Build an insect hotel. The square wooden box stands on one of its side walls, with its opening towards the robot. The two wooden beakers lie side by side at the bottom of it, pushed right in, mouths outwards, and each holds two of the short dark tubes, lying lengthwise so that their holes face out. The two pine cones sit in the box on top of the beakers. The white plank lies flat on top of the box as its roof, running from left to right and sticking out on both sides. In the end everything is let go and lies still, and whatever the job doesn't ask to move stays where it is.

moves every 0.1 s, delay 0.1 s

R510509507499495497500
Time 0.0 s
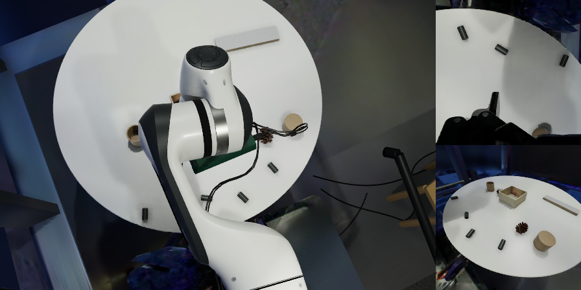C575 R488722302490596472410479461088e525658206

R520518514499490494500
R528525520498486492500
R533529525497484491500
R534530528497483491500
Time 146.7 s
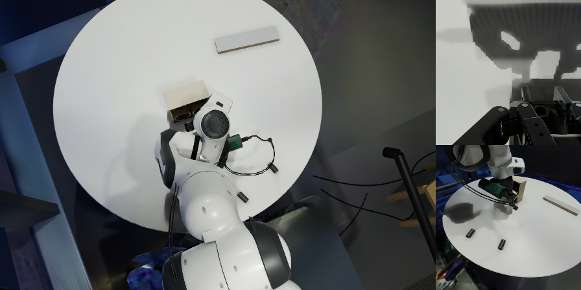C575 R490798352489593534405500468030e504668243

R499500499500500500473
R500500500500500500489
hold
hold
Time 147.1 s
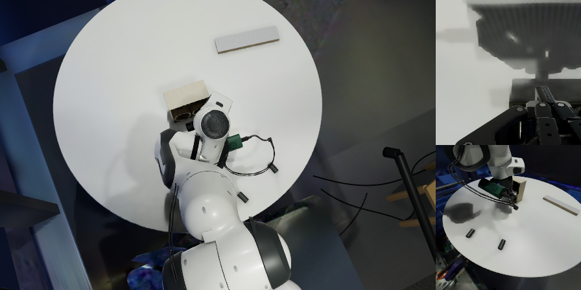C575 R489798352489593534405500468002e504668243

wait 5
R499500503
R497500507
R496500510
R496501511
R496503511
R497504511
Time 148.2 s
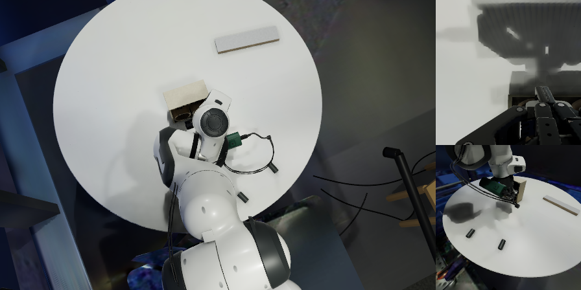C575 R488797354488593535406500467002e504668243

R497505511
R498505511
R499505508
R500504506
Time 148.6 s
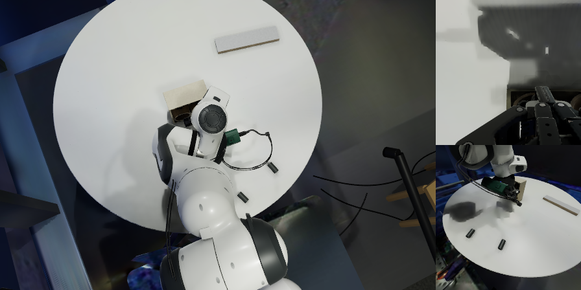C575 R487797356488593535406500467002e503669244

R500504504
R501504503
R501503503
R501503503
R501503503
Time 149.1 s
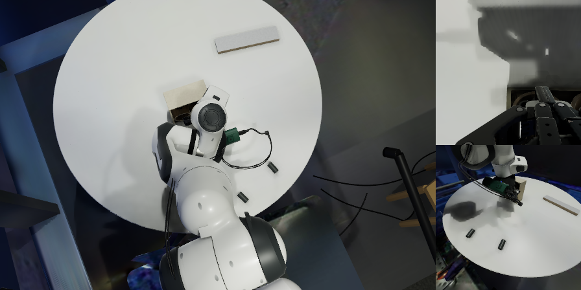C575 R487797357488593535406500467002e502670245

R501503502
R500502501
hold
hold
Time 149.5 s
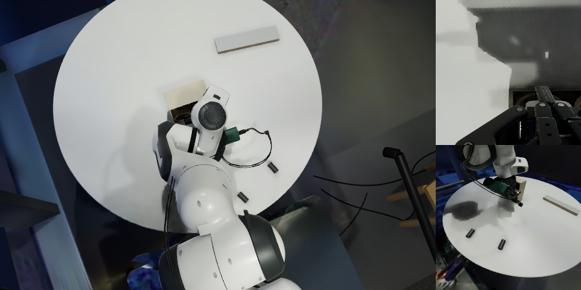C575 R488798358488593534405500468002e502670246

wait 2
R505494487
R510490475
R516488462498497499498
R522485450497494498498
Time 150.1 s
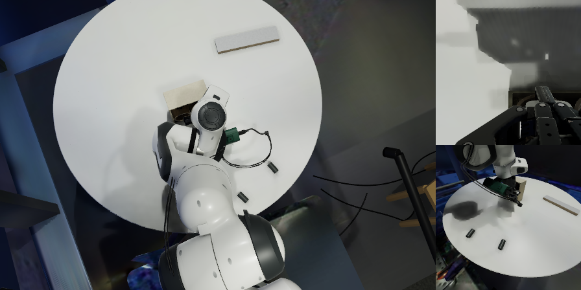C575 R488799357489594534405500468002e503670245

R524483446496493498498
R523482441495492498498
R522483439494492499498
R520485440494492499498
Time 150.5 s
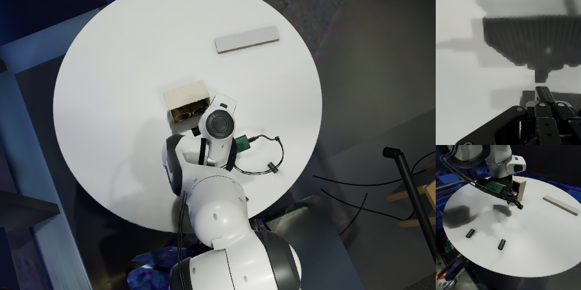C575 R495796346491595529408503462002e509665238

R519487439494491499498
R519487439495491499498
R517488441495491500498
R517488441495491500498
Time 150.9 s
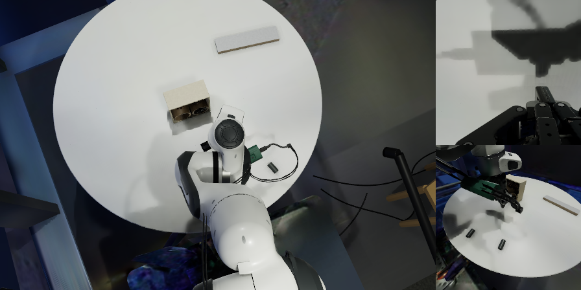C575 R503794333494597523411505454002e517661228

R518487441495491500498
R519487443495491500498
R519487443495491501498
R518487443495491501498
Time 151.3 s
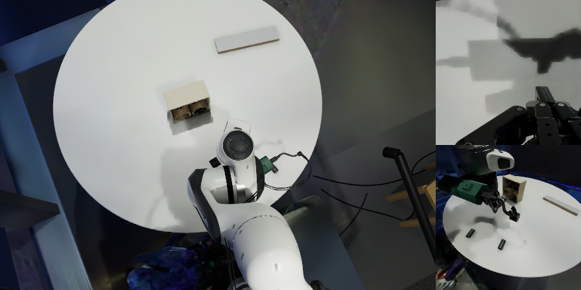C575 R509792319496599516415505447002e526658218

R516487444496490501498
R515487444496489500498
R514488445496488500498
R513488447497488500498
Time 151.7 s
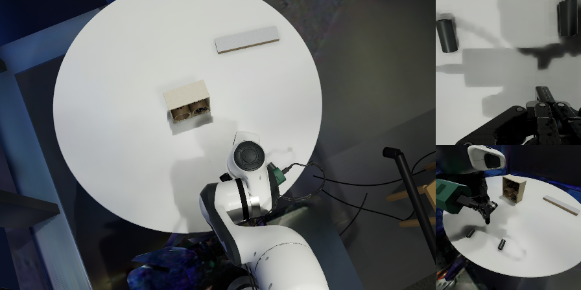C575 R517790306498600508419503441002e534658206

R507490459498490501498
R505491464499491502498
R503493468499492502498
R503495470499492501498
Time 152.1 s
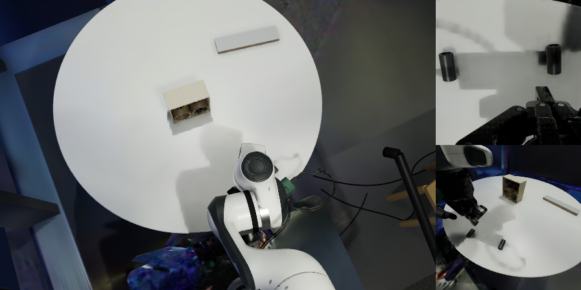C575 R521788296499600504423502436002e539660195

R502495473500492501498
R500496476500492501498
R499496478500493501498
R498496480500493502498
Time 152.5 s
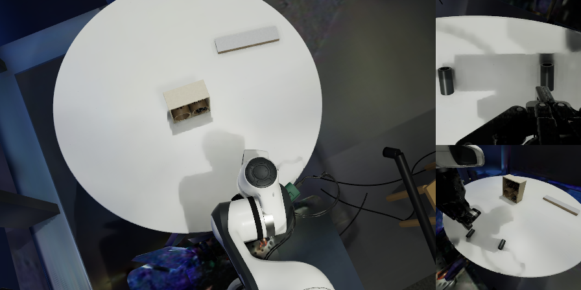C575 R524787291500600502425501434002e540662189

R498496481501494502498
R498496482501494502498
R498497482501494501498
R496497485501494502498
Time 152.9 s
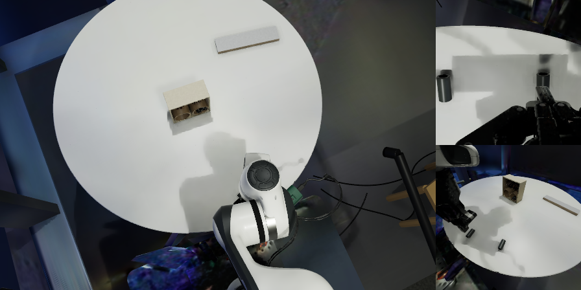C575 R526787288500600500426500433002e541663186

R495497487501494502498
R494498490502495502498
R494498491502495502498
R494499491502495502498
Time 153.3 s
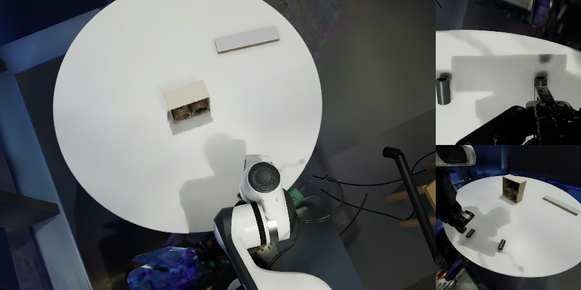C575 R526786287500600500427500432002e542663184

R494499491502495502498
R494498492502496502498
R495497495502498502498
R497497497
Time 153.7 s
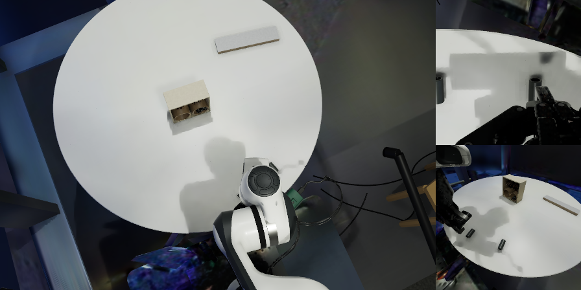C575 R525786285499600501429500429002e542664182

hold
hold
R501501501
R502502502
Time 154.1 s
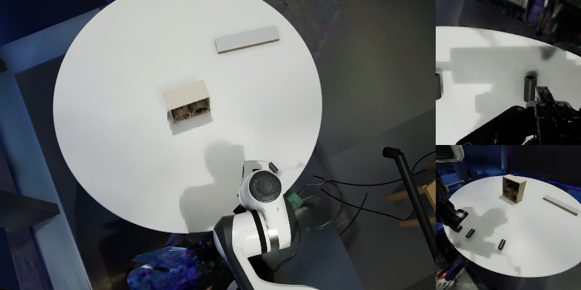C575 R524785284498600503430500429002e544666178

R501502502
R501502502
R501502502
R501502502
R501502502
R501502502
R501501502
R501500503
R501500503
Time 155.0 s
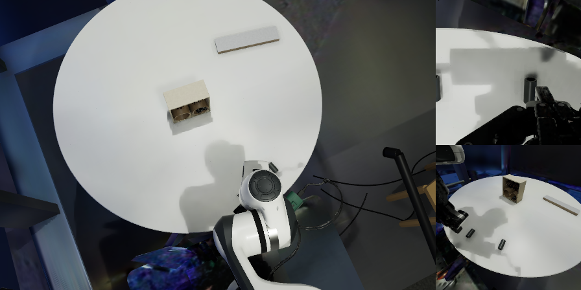C575 R524786284498600502430500429002e543666179

R500499502
hold
hold
R498500500
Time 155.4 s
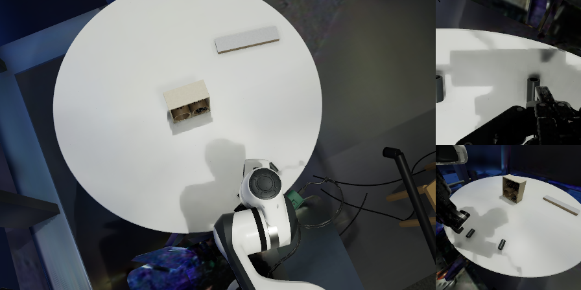C575 R525786285499600501429500429002e543665180

R498500500
R499512499500499500532
R499521499500499500532
R499524499500499500531
R500528498500499500519
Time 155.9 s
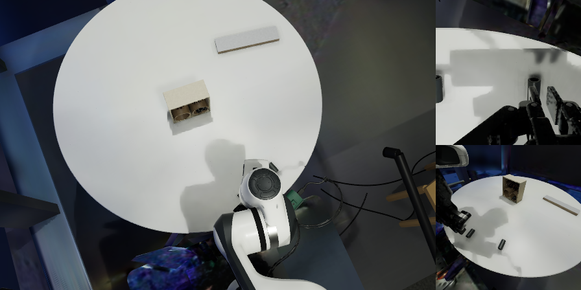C575 R525788285499600502429500429021e542664182

R501527498500499500507
R501523498
R501520498
R500517498
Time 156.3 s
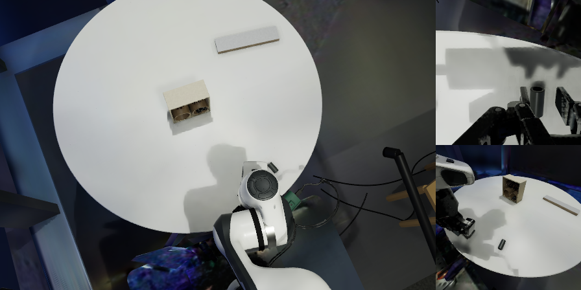C575 R525794285499600501429500429034e540662188

R500515498
R499511498
R499511498
R499511498
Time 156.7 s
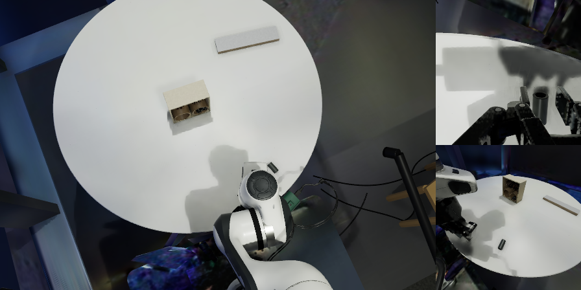C575 R525798285500600501429500429034e539660192

R499513498
R499511497
R499509497e505500506
R499506497e506501502
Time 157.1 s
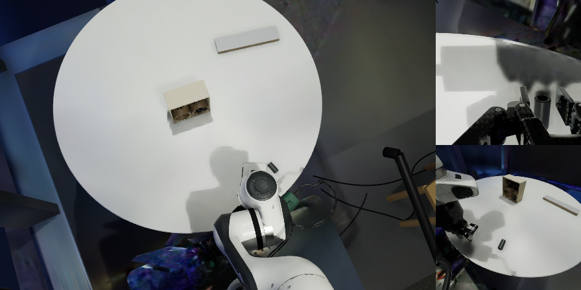C575 R525799285499600501429500429034e538660195

R498504497
R498502498
R498502498
R498502498
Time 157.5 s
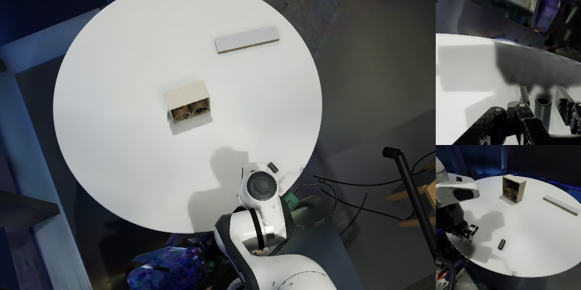C575 R525801285499600501430500428034e539660196

R498501497
R498500498
R498499499
R498498500
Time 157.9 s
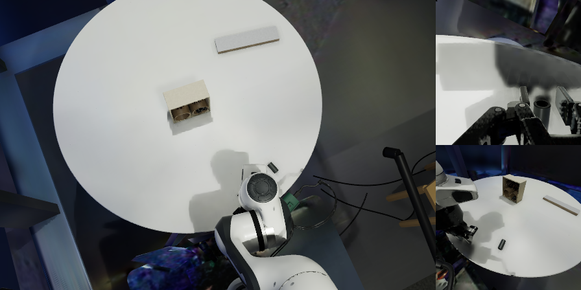C575 R525801284499600501430500428034e539660196

R499498500
hold
hold
hold
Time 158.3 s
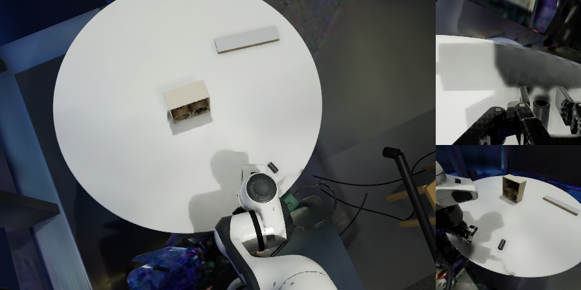C575 R525801284499600501430500429034e539660196

hold
hold
hold
hold
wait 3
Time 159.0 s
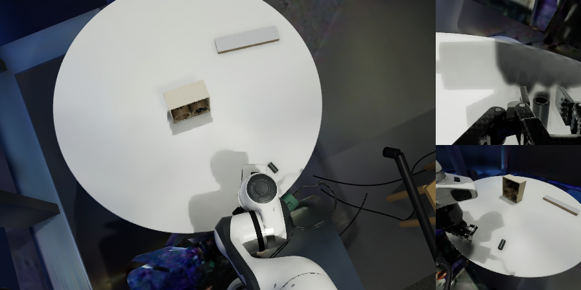C575 R525801285499600502430500429034e540660195

hold
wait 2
R501500499499500500466
R501500499499500500466
R501500500500500500467
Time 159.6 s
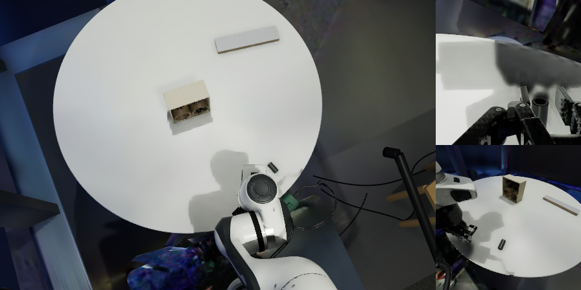C575 R525801284499600502430500429026e540660195

R501500501500500500483
R500500501500500500483
R500500501500500500483
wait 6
R494482508501502501490
R488465516502503501490
R478462527504506502490
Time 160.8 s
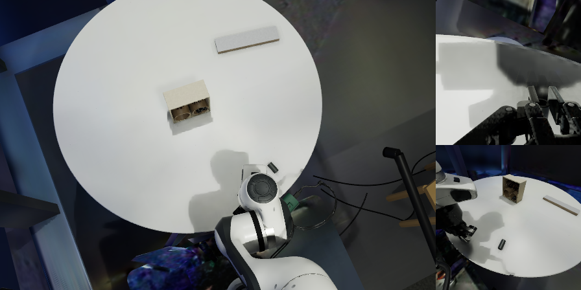C575 R525800285499600502430500429018e540660195

R468465534505508504490
R461475536505509505490
R469488525502507503490
R470493527502507503490
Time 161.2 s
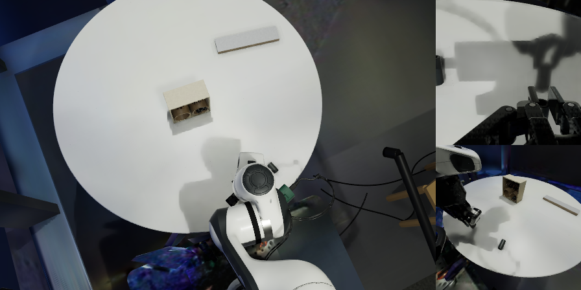C575 R519789294496600508425502434018e542661192

R470495531502508502490
R468495538503509503490
R474499532502507501490
R473501534502507501490
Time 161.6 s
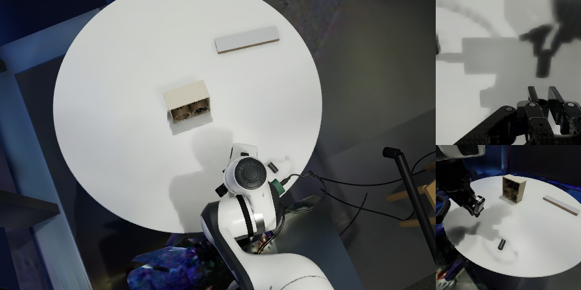C575 R511785301493599513420502440018e541661195

R471501537502508501490
R466498541503509502490
R472501534502507501490
R471501535502507501490
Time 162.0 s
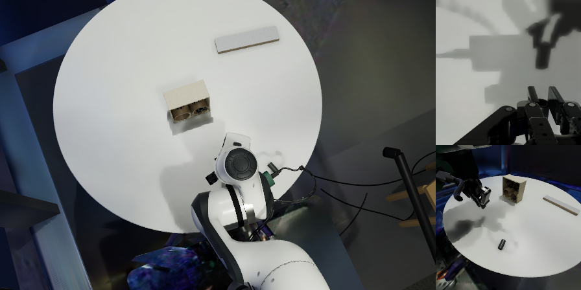C575 R504782309491598517416502445018e538659201

R470501537502508501490
R466499542503510502490
R472501534502508501490
R470502535502507501490
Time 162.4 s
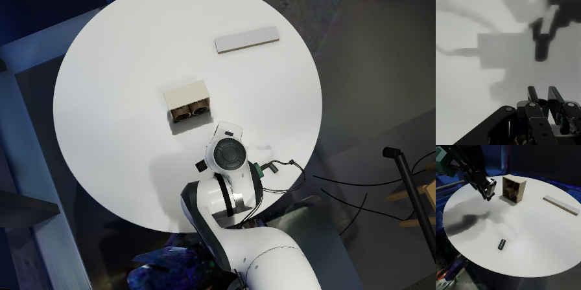C575 R498779318490597521412502452018e533658207

R468502537503508502490
R466501540504509503490
R470503534503507502490
R472505531502506501490
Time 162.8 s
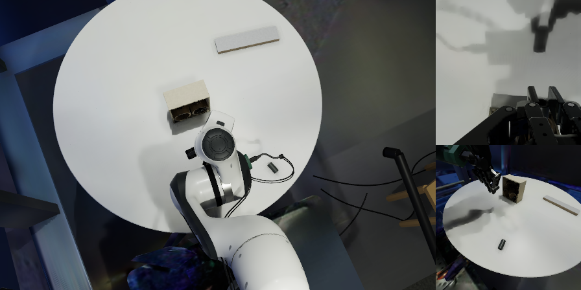C575 R491776326489596526409501458018e529658212

R475506528502506501490
R476506526502506501490
R478507523501505501490
R480508520501504501490
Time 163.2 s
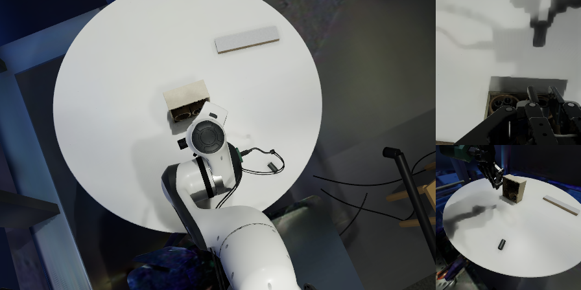C575 R486774333490595529407501463018e525658216

R481508518501503501490
R482509516501503501490
R483509515500503501490
R483510514500503501490
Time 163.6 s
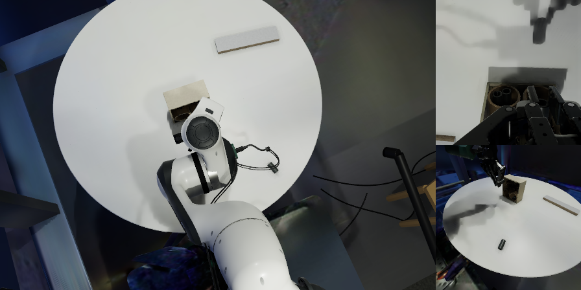C575 R484773336490595530406501465018e523658218

R483510515500503501490
R485511512
R486512510
R487512508
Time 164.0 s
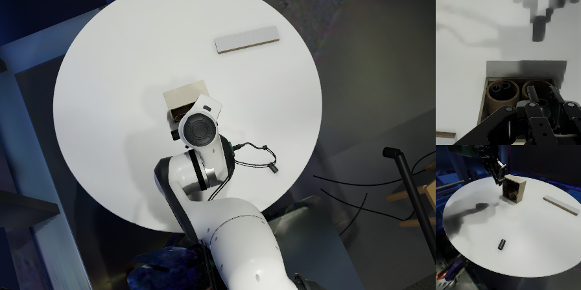C575 R483772338490595531406501467018e522658219

R488512507
R488512506
R489512506
R490512506
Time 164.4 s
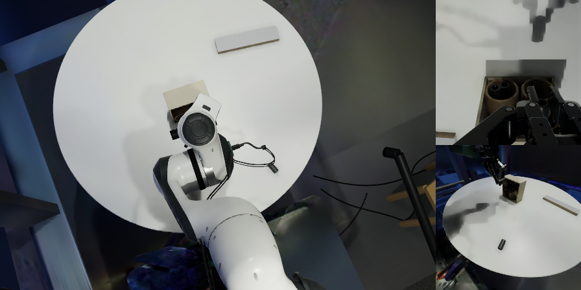C575 R482772338490595531405500467018e521659220

R494510505
R497506504
R500502502
R501498500
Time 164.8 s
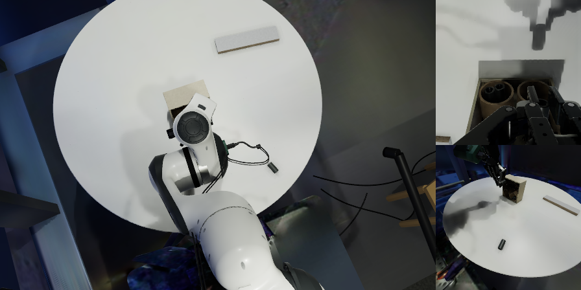C575 R479776340490595531405501468018e518659224

R502496498
R502496497
R502497497
R502497496
R502497496
R502497496
R502497496
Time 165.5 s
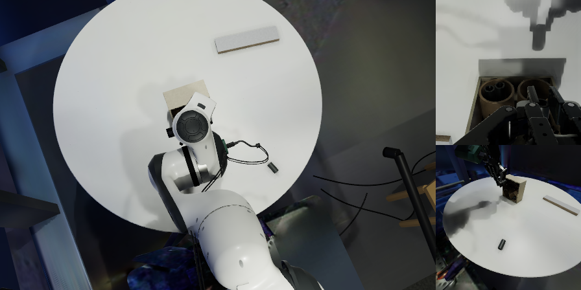C575 R479776341490595531405501468018e517659224

R502499496
R503500496
R503501496
R502501498
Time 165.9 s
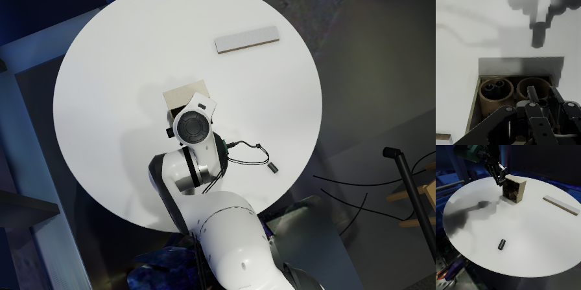C575 R479775340490594531405500468018e518659223

hold
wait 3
R499515503
R497529504500499500490
R494543506
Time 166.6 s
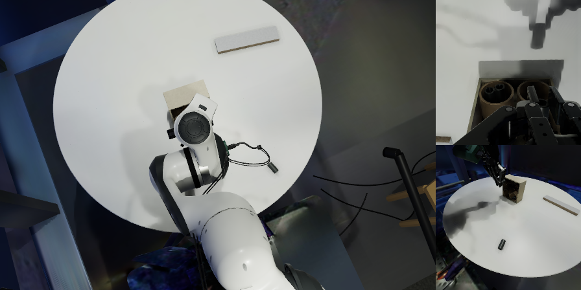C575 R479776339489595530405499468018e518659224

R492554511501498499490
R490559513502498498490
R489558514502498498490
R491547514
